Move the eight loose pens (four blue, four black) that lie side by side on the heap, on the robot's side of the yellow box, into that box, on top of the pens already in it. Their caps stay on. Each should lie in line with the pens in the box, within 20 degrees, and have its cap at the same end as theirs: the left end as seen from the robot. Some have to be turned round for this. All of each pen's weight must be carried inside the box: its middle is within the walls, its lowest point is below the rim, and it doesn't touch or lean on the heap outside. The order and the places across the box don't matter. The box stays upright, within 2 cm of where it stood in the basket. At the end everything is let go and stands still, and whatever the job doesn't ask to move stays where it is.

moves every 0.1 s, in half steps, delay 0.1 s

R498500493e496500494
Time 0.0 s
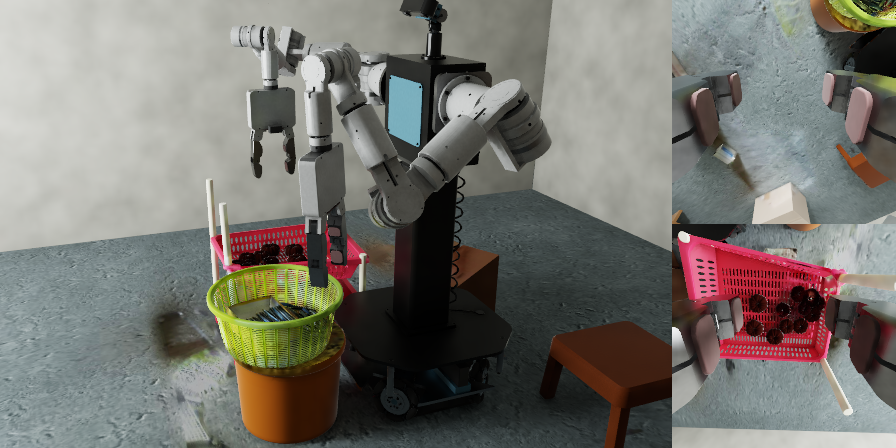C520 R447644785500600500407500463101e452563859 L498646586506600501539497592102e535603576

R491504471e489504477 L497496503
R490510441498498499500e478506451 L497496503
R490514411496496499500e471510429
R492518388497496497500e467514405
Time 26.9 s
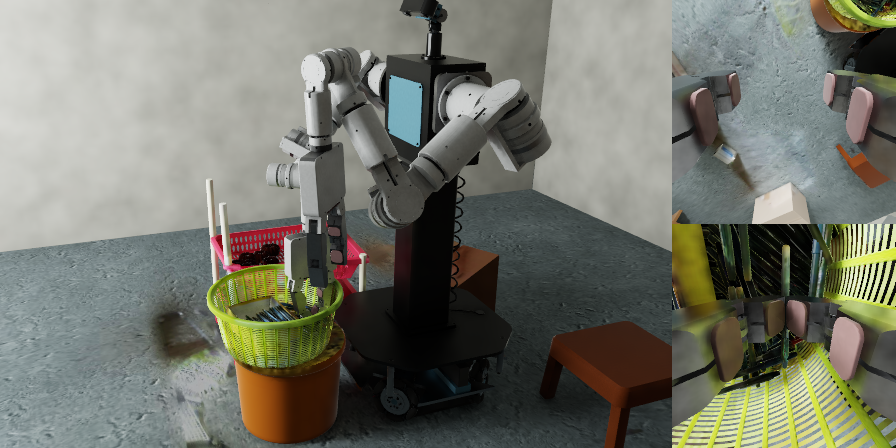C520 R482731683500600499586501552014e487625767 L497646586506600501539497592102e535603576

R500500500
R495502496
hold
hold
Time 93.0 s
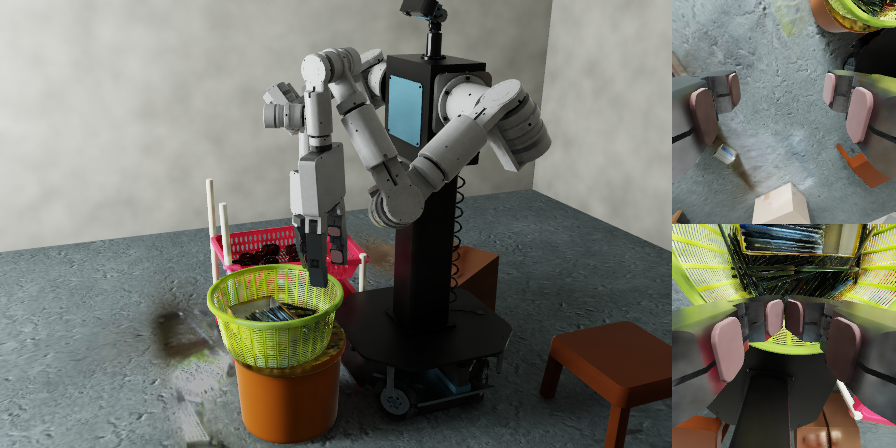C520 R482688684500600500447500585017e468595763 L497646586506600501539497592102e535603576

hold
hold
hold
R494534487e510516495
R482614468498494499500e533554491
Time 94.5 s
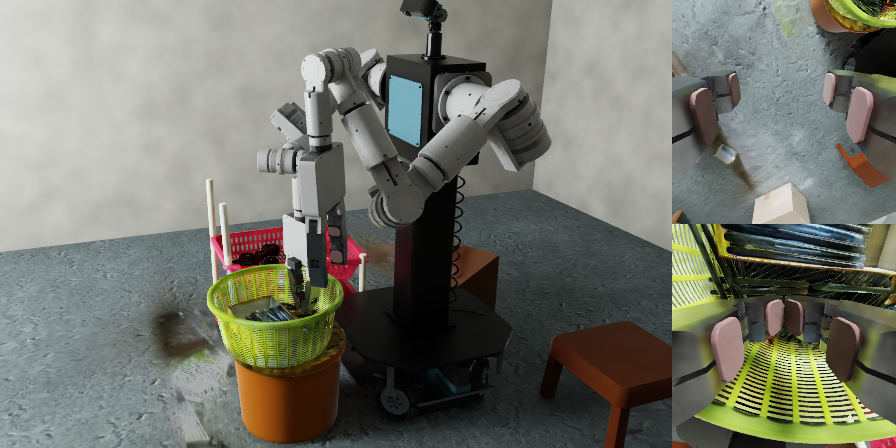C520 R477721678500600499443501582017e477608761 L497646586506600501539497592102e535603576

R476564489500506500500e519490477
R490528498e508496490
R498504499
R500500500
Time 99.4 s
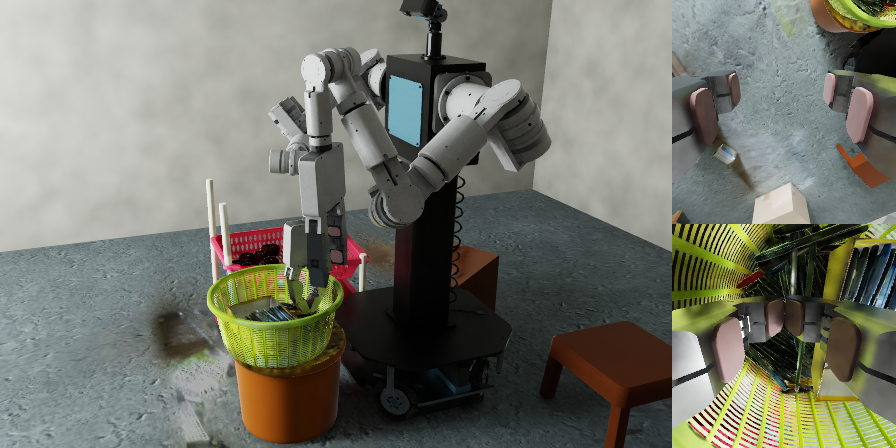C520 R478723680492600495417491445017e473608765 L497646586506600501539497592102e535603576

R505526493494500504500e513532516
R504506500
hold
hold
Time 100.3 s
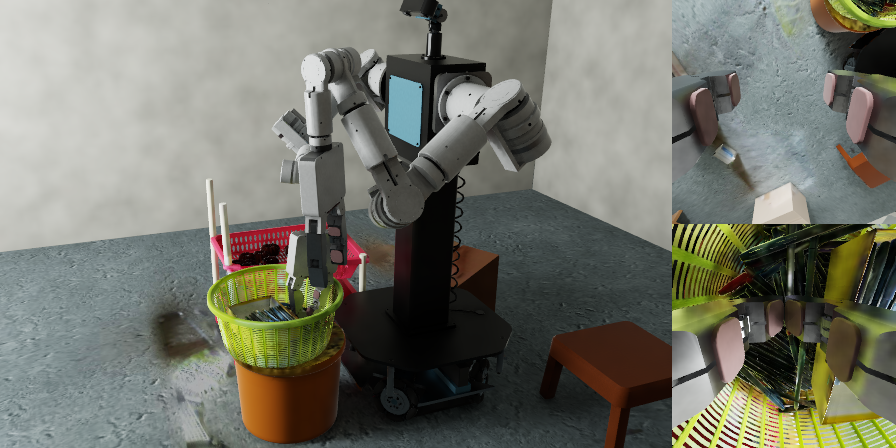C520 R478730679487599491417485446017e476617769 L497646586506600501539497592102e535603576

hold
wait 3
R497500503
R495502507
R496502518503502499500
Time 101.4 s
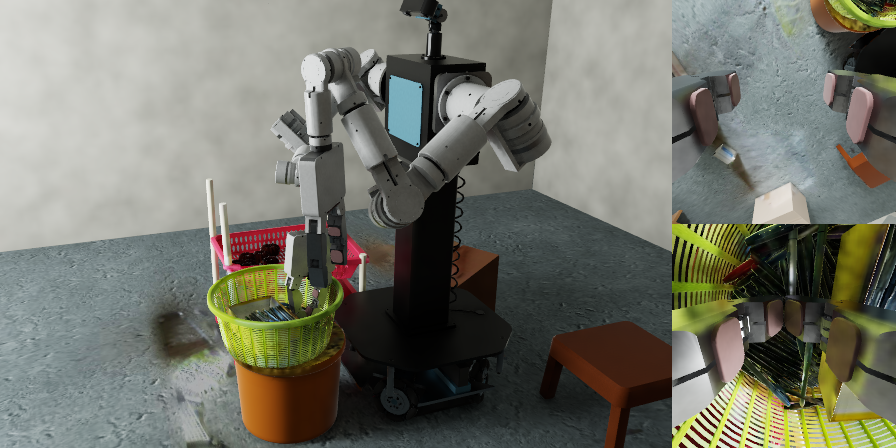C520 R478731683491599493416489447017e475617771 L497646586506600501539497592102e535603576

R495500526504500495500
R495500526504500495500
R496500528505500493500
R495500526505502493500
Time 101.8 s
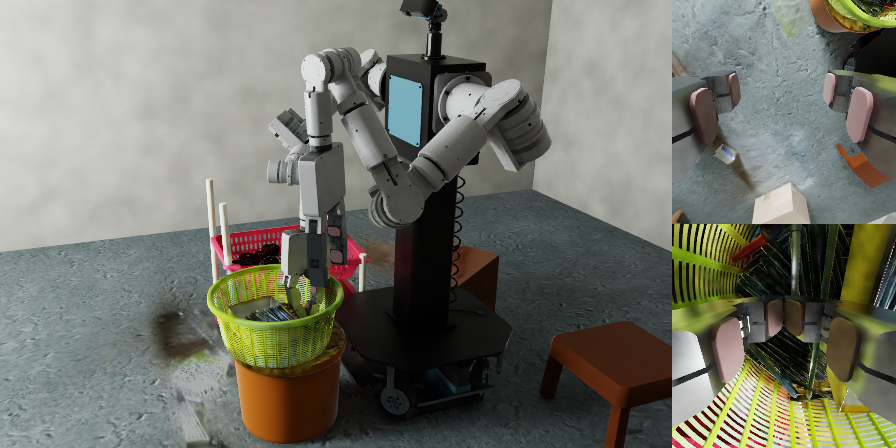C520 R477731689496600496416494446017e473617774 L497646586506600501539497592102e535603576

R495500526505502493500
R494500528505500493500
R495500526504500495500
R496492516
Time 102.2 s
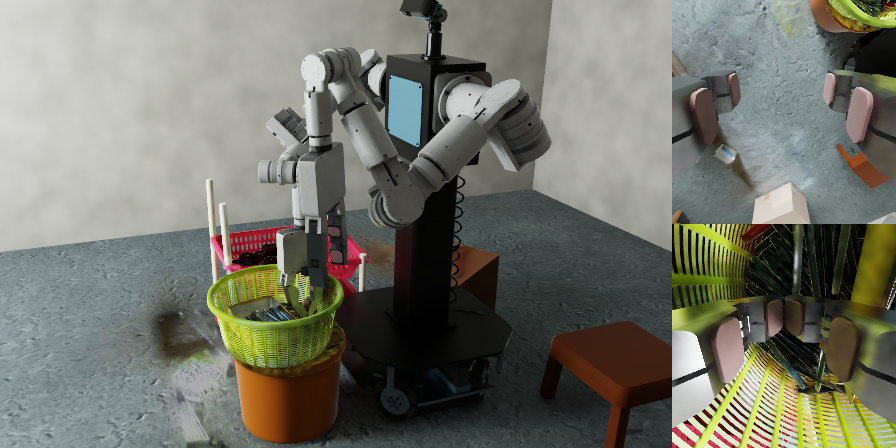C520 R477730694501600499416500446017e471617776 L497646586506600501539497592102e535603576

R499484504
R504468484
R510454467
R511450459497500501500
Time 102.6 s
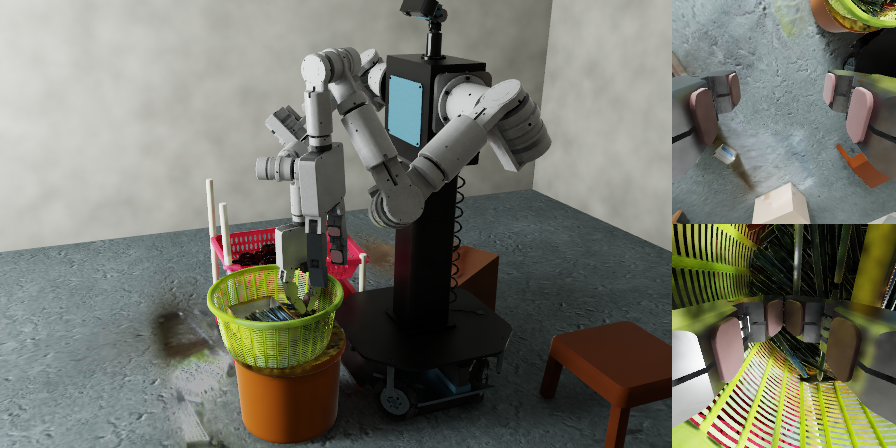C520 R476727695501600501416501446017e470615775 L497646586506600501539497592102e535603576

R510450461
R506470477
R503490491
hold
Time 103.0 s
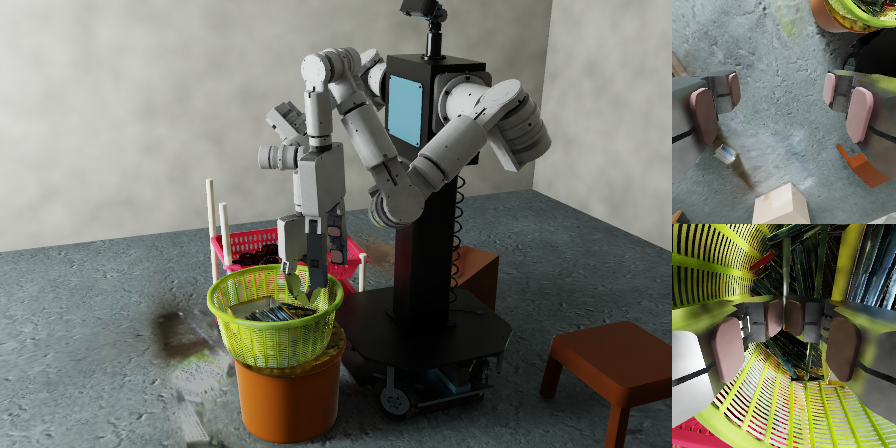C520 R478718687501600499416500446017e471611769 L497646586506600501539497592102e535603576

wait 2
R500514500e504508501
R500540500e514520503
R501544503e516524502
R503522503e508512501
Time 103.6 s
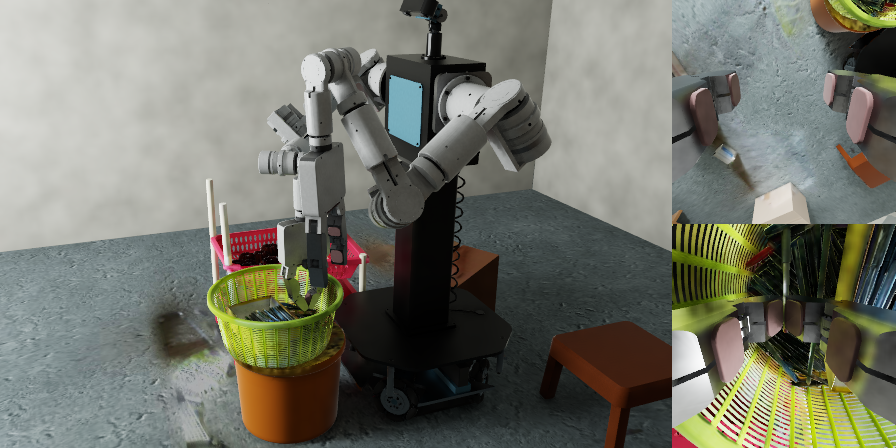C520 R478723688500600500415500447017e472613770 L497646586506600501539497592102e535603576

R502504501
hold
hold
hold
R502506488499498502512
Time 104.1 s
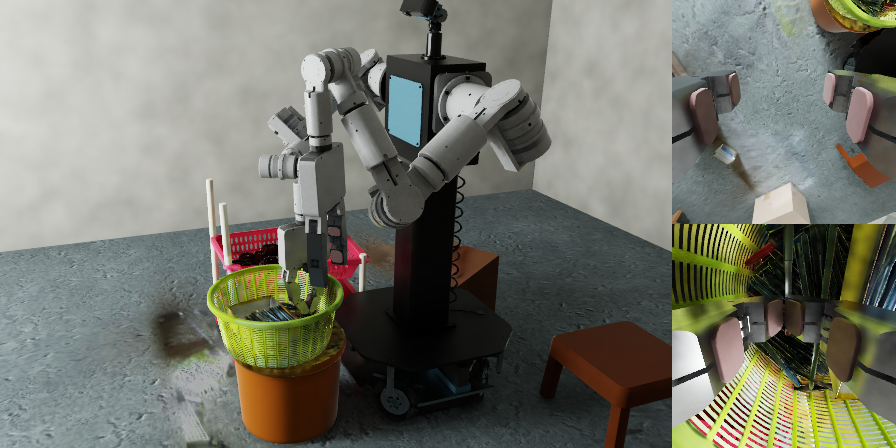C520 R478725688501600500415501447017e473614770 L497646586506600501539497592102e535603576

R506514479499498502512
R509512482
R505514493
R501520498
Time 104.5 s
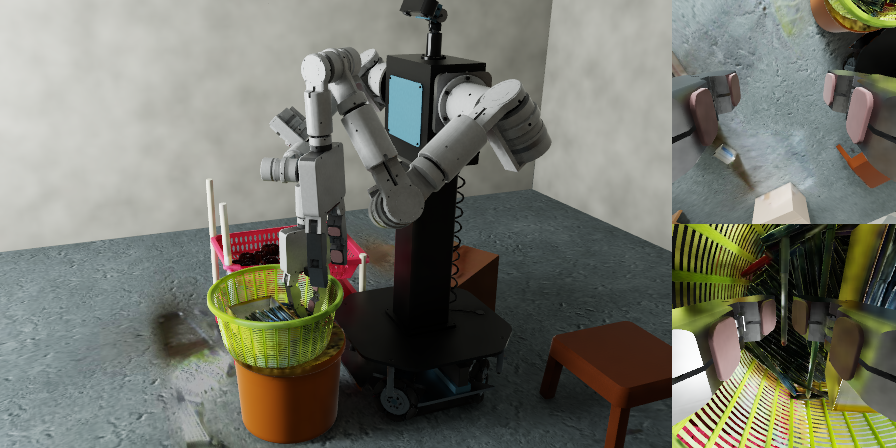C520 R479727685500600499416500446028e475614767 L497646586506600501539497592102e535603576

R502520501
R502518501
R500514500
R500510500
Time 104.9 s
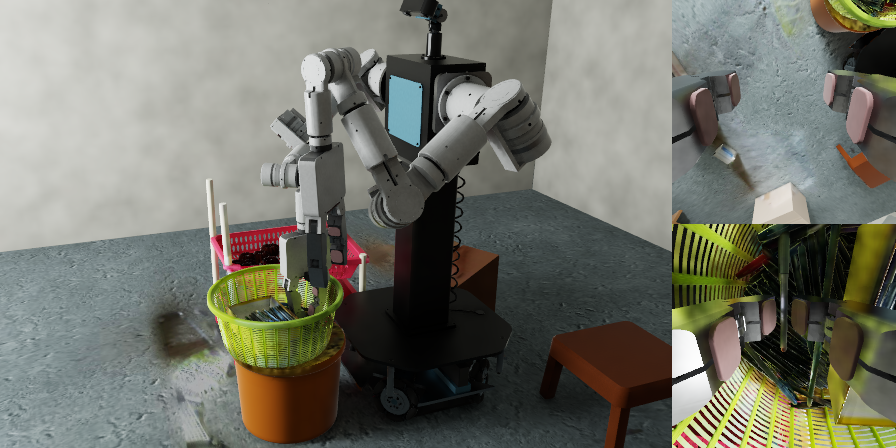C520 R479731685500600499416500446028e476615767 L497646586506600501539497592102e535603576

R500508500500500500485
R502508501500500500486
R502506501
R500500500
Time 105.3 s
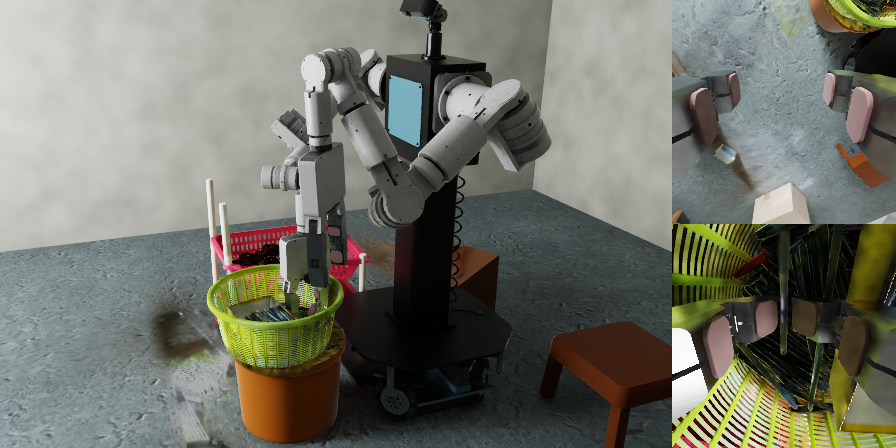C520 R479733685500600499416500446013e477616767 L497646586506600501539497592102e535603576

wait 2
R500498500
R500496500
R500496500
R500496500
R500490500
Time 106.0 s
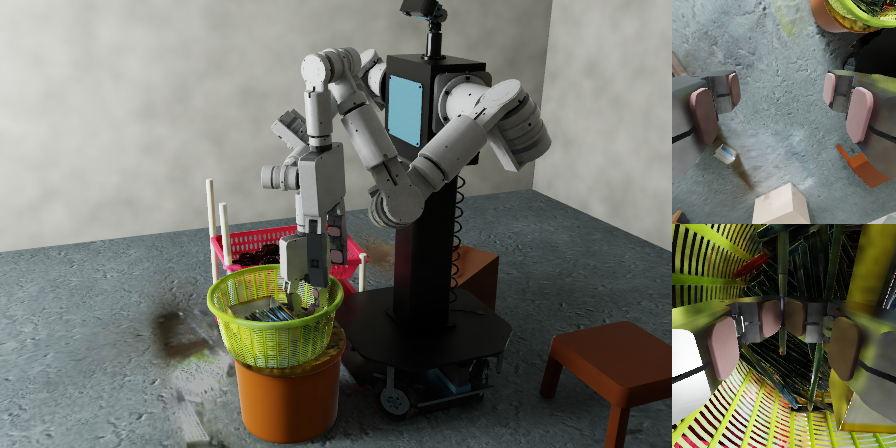C520 R479732685500600499416500446014e477615767 L497646586506600501539497592102e535603576

R500484500
R498458499
R496434499
R488428493
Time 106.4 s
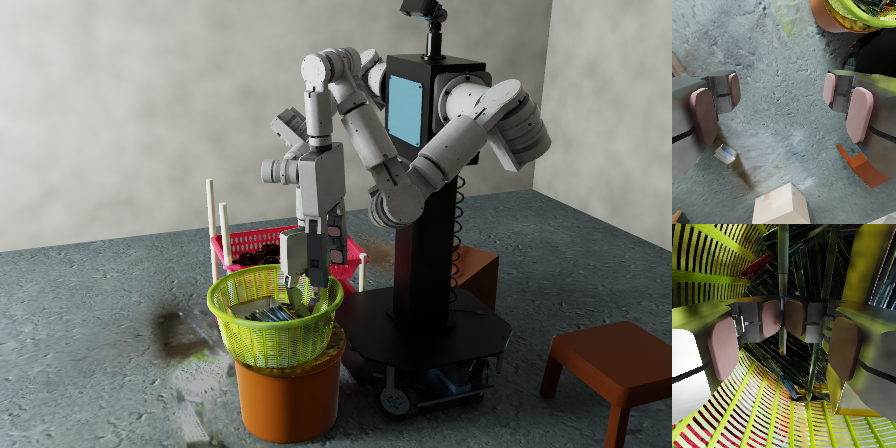C520 R479726685500600500416500446014e475613767 L497646586506600501539497592102e535603576

R483432494500502500500
R475426493
R470420489
R482452491
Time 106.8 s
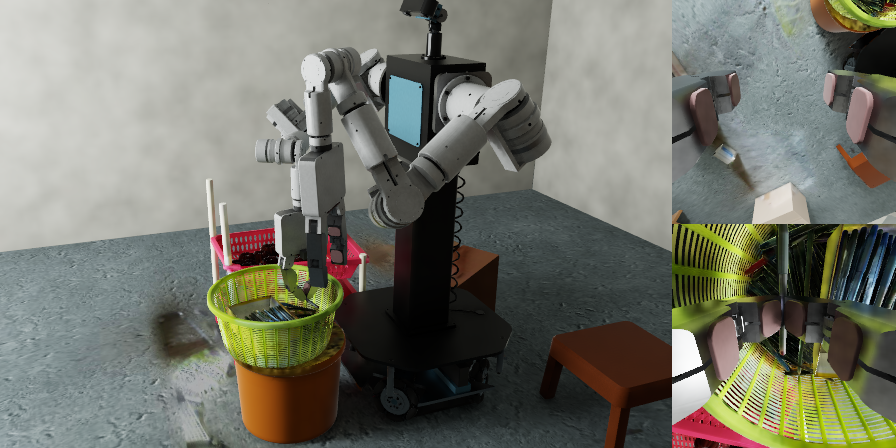C520 R475711684500600500415500447014e472607766 L497646586506600501539497592102e535603576

R495486496
hold
hold
R488506491499502502500e501496496
R459518466495502507500e500484487
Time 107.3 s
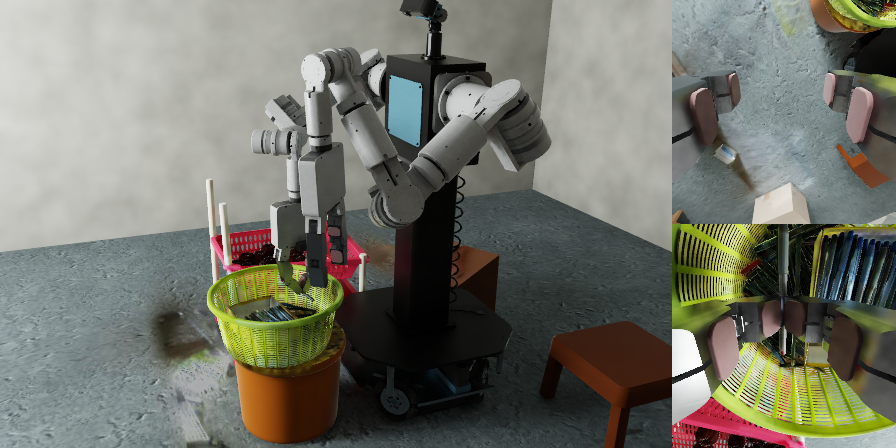C520 R473707683500600500415500447014e471604764 L497646586506600501539497592102e535603576

R422528441490500511500e501470479
R387532430487500517500e503460474
R370526437490500520500e507458470
R379514453490500520500e510462474
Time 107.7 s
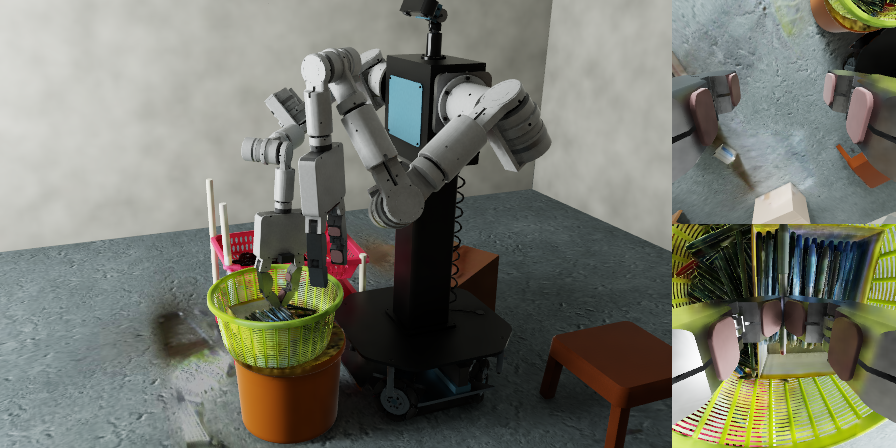C520 R455713670490599492416488448014e471598761 L497646586506600501539497592102e535603576

R419504472493502512500e503476486
R464500493e503490491
R497500497
hold
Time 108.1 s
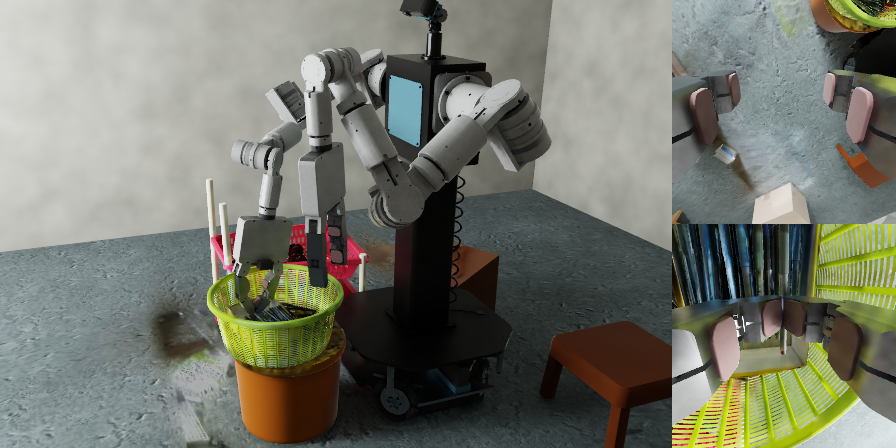C520 R441715666483598489417479449014e472594758 L497646586506600501539497592102e535603576

hold
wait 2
R500512500
R500524500
R500522500
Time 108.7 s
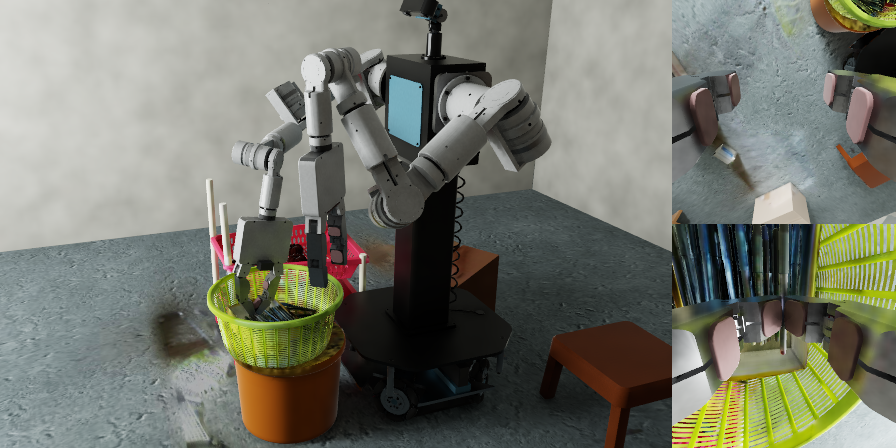C520 R441716665483598488417479449014e472594758 L497646586506600501539497592102e535603576

R502512501500500500511
R502504501500500500511
hold
R500498500
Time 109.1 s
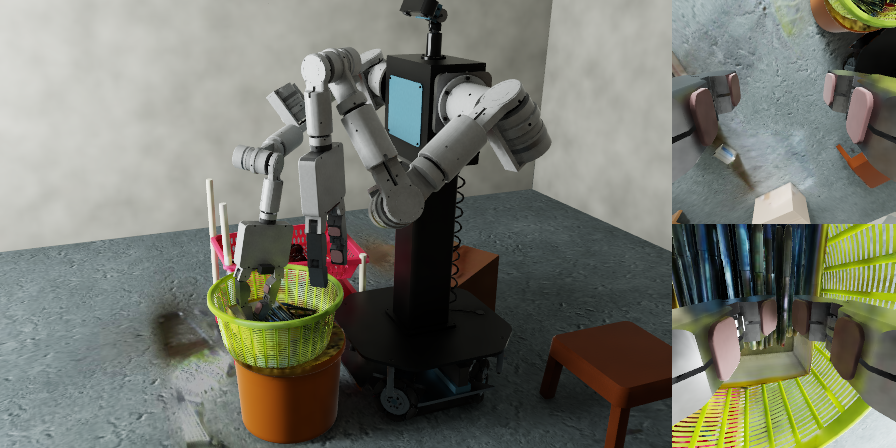C520 R441718665483598488417479449024e473595757 L497646586506600501539497592102e535603576

R500488500
R502478501
R511466506501506498493e493502506
R519458511501512496492e493500506
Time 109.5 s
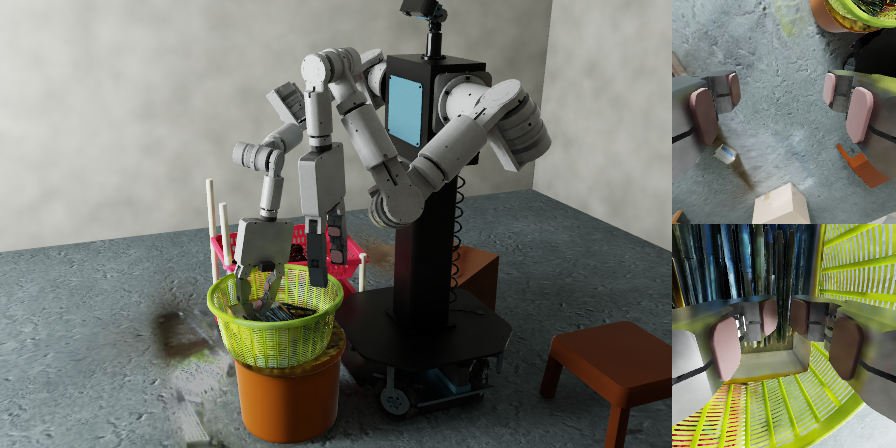C520 R442715666483598489416480449020e472594758 L497646586506600501539497592102e535603576

R543454516502516494500
R557452525503520492500
R566450529502522490500
R571448533503524491500
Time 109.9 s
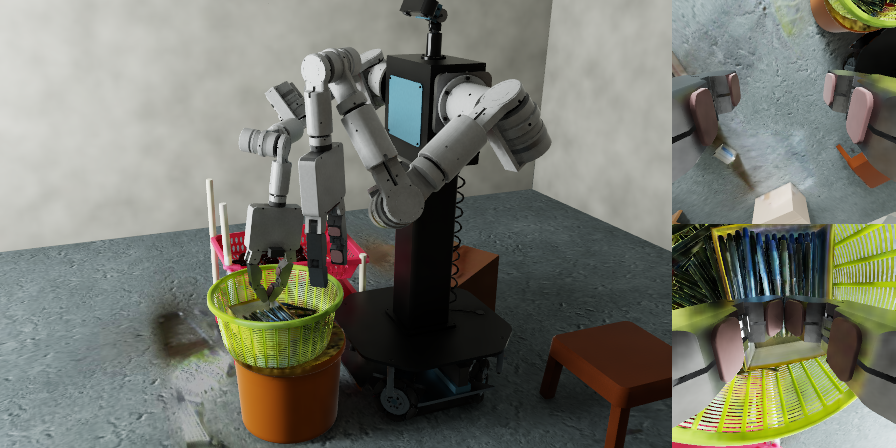C520 R452705670487599493409485461016e471594760 L497646586506600501539497592102e535603576

R573444533503524491500
R574444532502524490500
R573446533502524490500
R575446534503524491500
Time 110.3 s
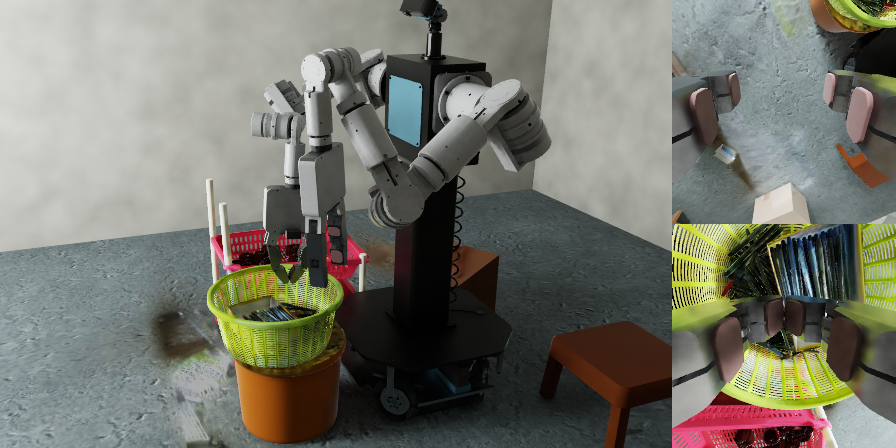C520 R468694678493600497402493479016e468594762 L497646586506600501539497592102e535603576

R575446532503524491500
R575444532503524491500
R542468518500552496500
R510492502498582499500
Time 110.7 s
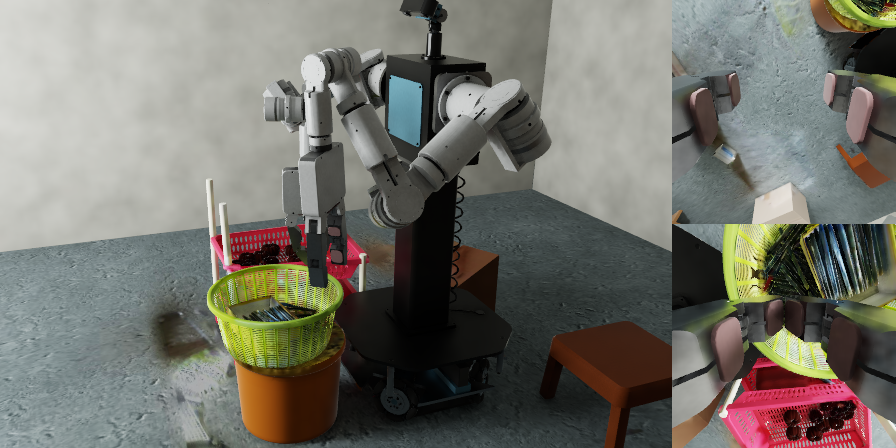C520 R483683685500600500400500503016e468594762 L497646586506600501539497592102e535603576

R502502501500588500500
R502500501500588500500
R503500499500590500500
R503500499501590498500e507510498
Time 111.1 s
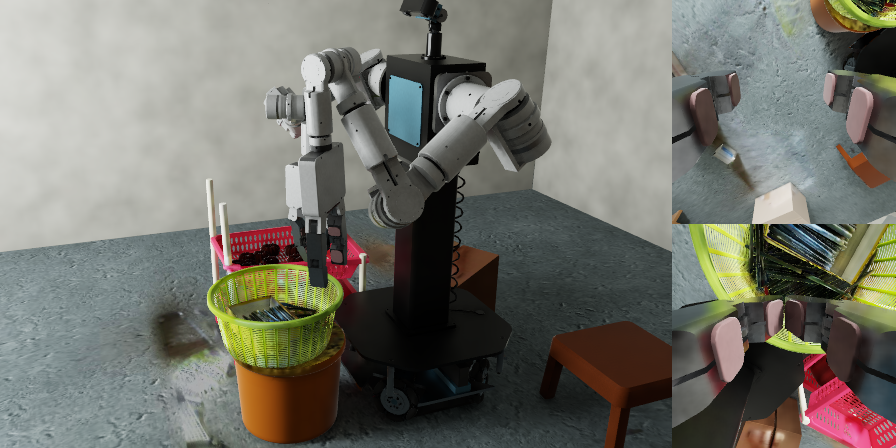C520 R483683686499600500425499566016e470598762 L497646586506600501539497592102e535603576

R504500500499548497500e500500500
R500500500500508500500
hold
hold
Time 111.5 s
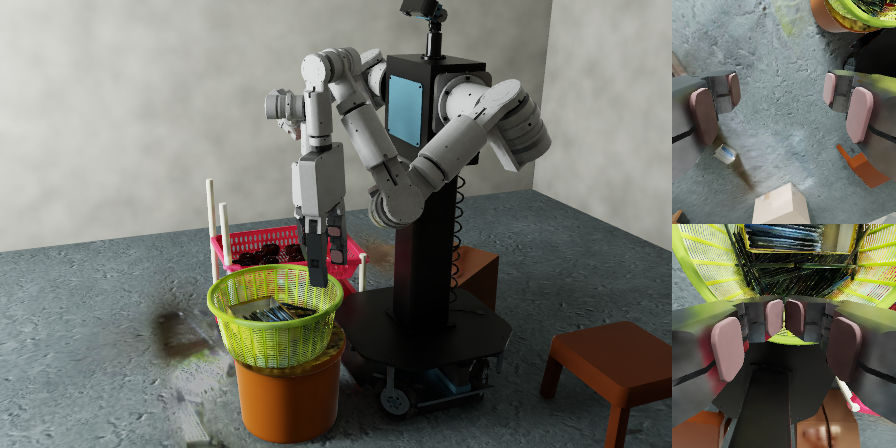C520 R484683685500600500448500585016e470599762 L497646586506600501539497592102e535603576

hold
hold
R499518491e502506501
R491568471499500497500e511518498
R481624459497500497500e520532499
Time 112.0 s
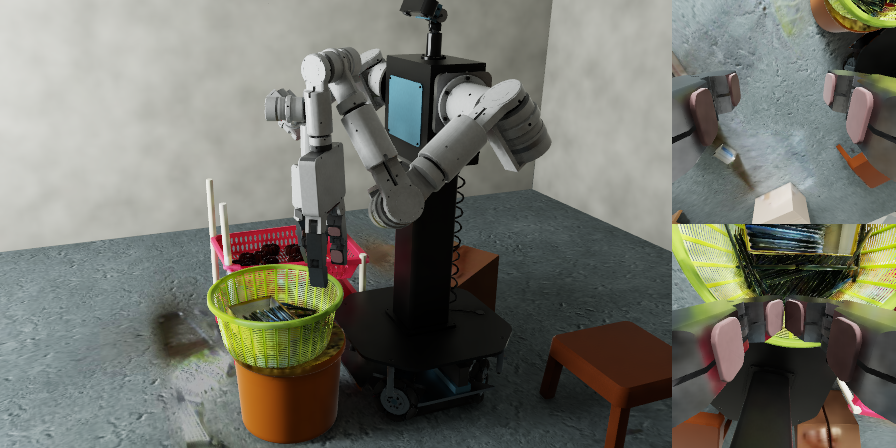C520 R483686683500600499447501585016e471600761 L497646586506600501539497592102e535603576

R474654467e525538496
R471648485e527534495
R480600497502500501500e518522496
R492542504e510508497
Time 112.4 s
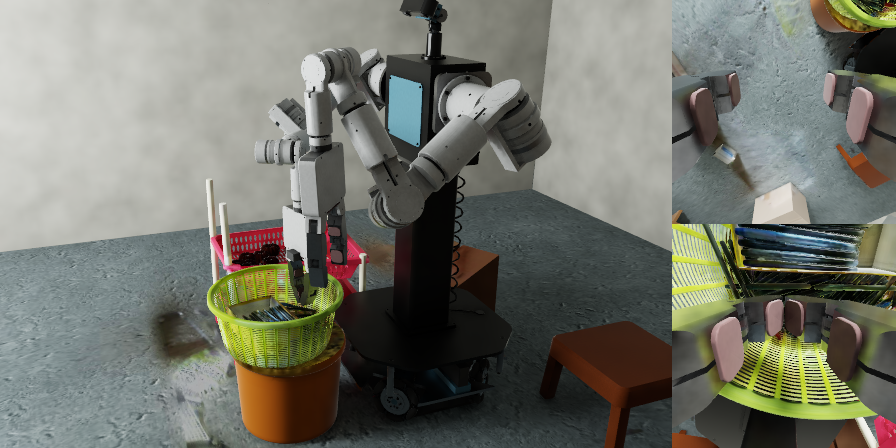C520 R477715677501600498448502585016e475606761 L497646586506600501539497592102e535603576

R499508502
hold
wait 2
R498516495e506500496
R488552485e516500487
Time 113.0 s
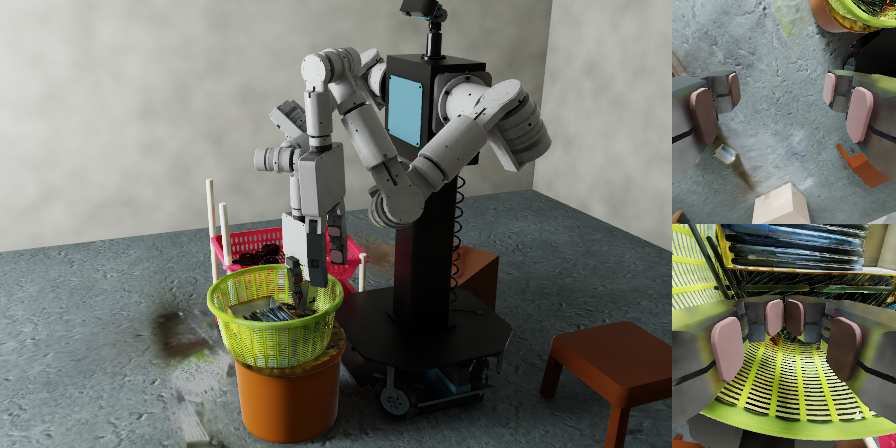C520 R477718677501600499447502585016e477607760 L497646586506600501539497592102e535603576

R480580484499500497500e522500480
R486566493e516502487
R496530500e507500494
R501506498
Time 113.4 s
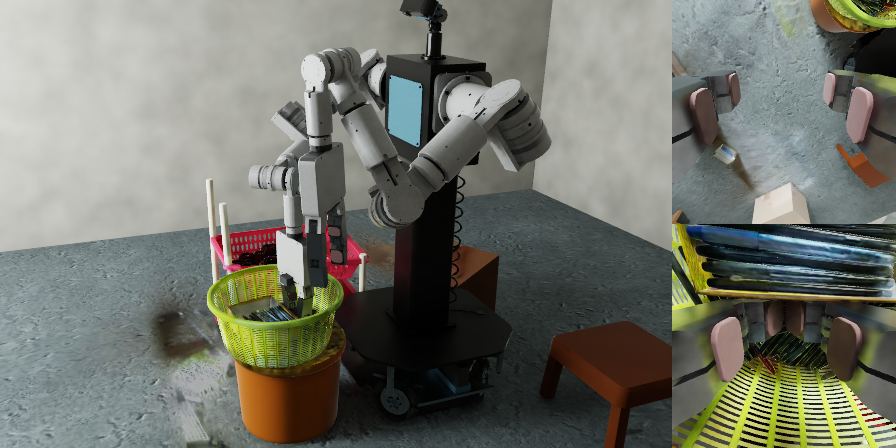C520 R473730674501600498447502585016e480607757 L497646586506600501539497592102e535603576

hold
hold
hold
R511500506
R519498511
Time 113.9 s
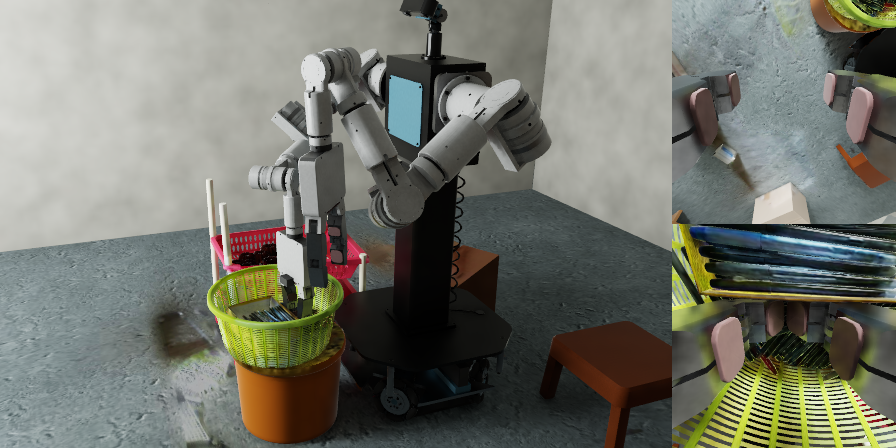C520 R473730674502600498447503585016e480607757 L497646586506600501539497592102e535603576

R522500517
R522502517
R514494509
R503486503
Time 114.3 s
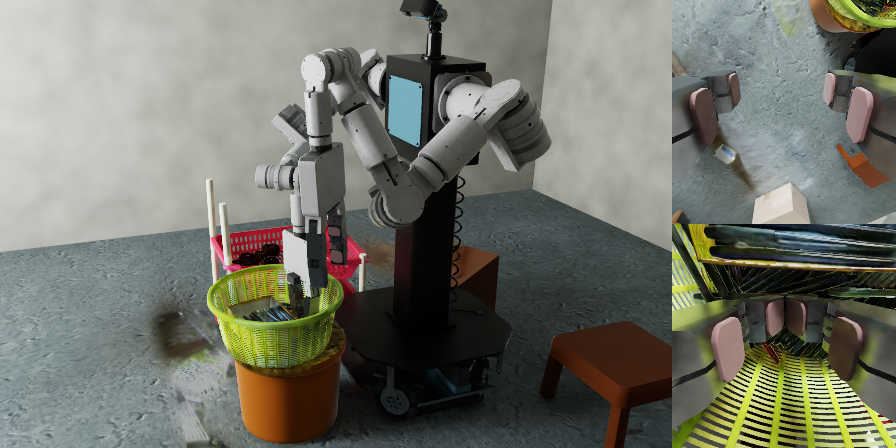C520 R478730676502600498447503585016e478610761 L497646586506600501539497592102e535603576

R496444511
R494408521499498502500
R491440512
R495484502
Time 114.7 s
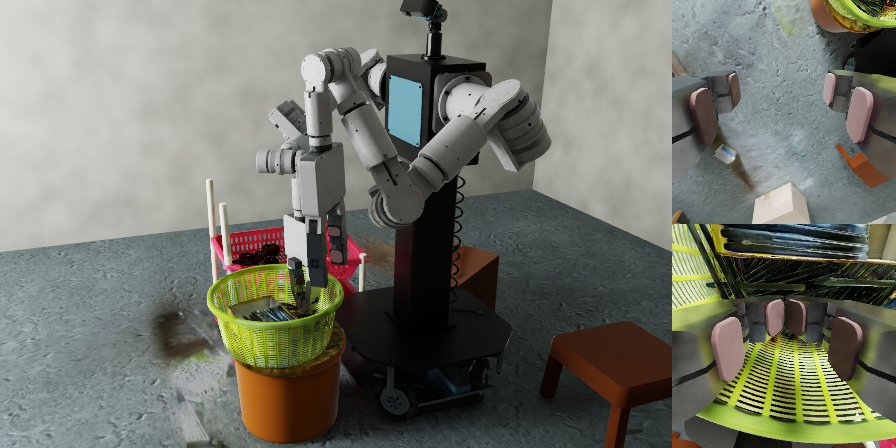C520 R478718679501600498446503584016e474608764 L497646586506600501539497592102e535603576

hold
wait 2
R497508497e504500495
R488526485e514498484
R480548480502504501500e525496473
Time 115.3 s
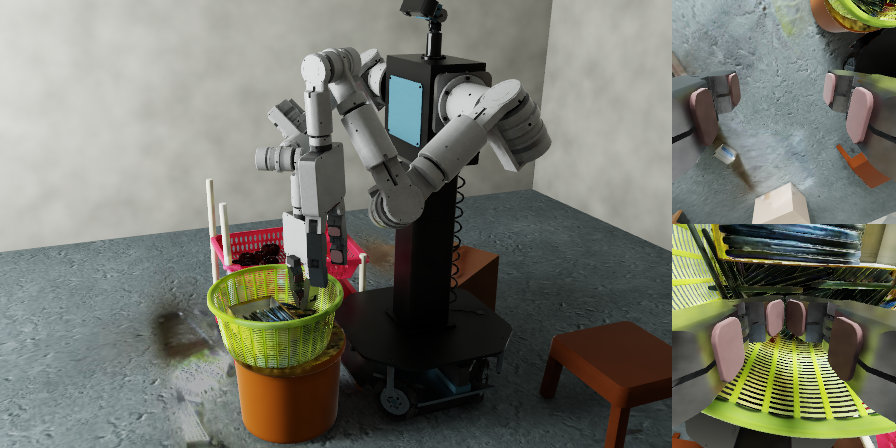C520 R477719679501600498446503584016e474607763 L497646586506600501539497592102e535603576

R482558480e532494465
R487554489502500501500e528494470
R490536498e521496478
R498514499e513498488
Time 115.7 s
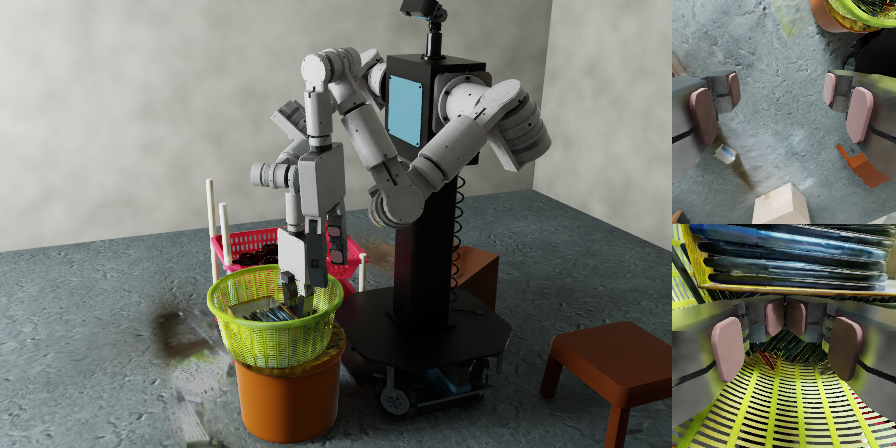C520 R473730675500600499447501585016e479607758 L497646586506600501539497592102e535603576

Re507498492
hold
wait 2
R511502506502502501500
R519502511
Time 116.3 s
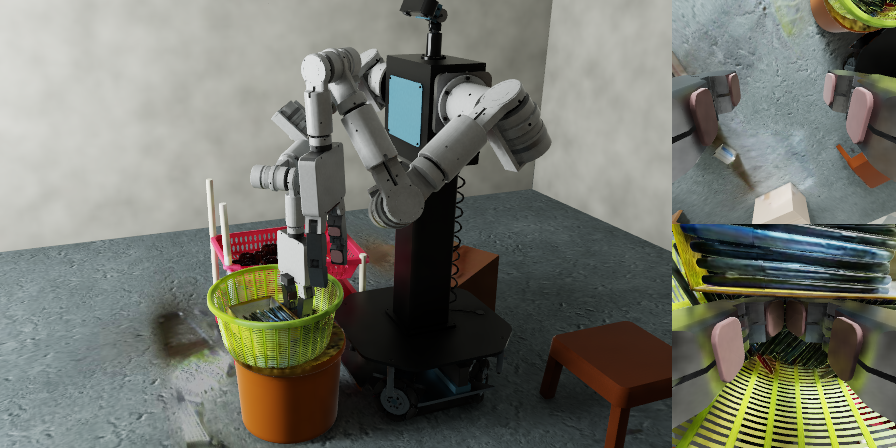C520 R473731676500600499448501585016e479607758 L497646586506600501539497592102e535603576

R525502513500502500500
R523502517
R523502517500502500500
R523502517500504500500
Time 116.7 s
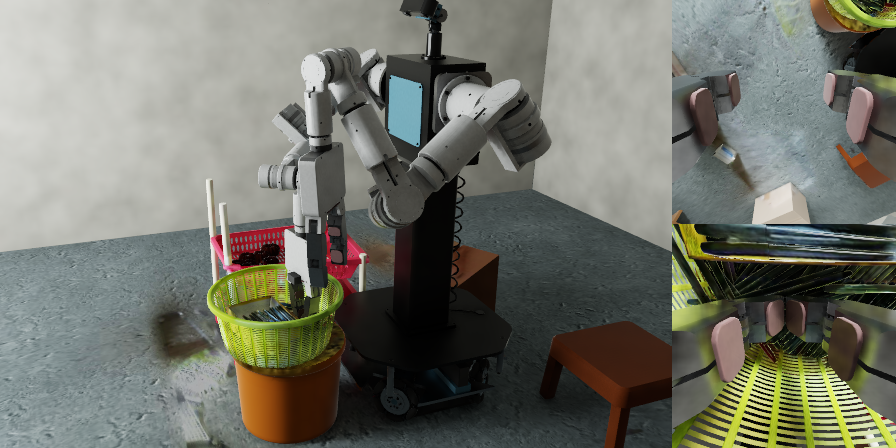C520 R478730678500600499449501586016e479610761 L497646586506600501539497592102e535603576

R514494509
R503486503
R502442507
R506404513
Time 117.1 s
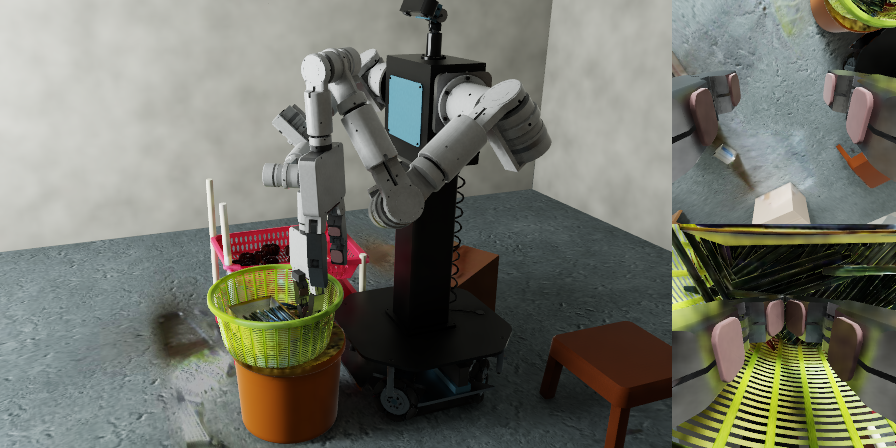C520 R481728681500600500450500587016e477611763 L497646586506600501539497592102e535603576

R500438506
R496484500
hold
hold
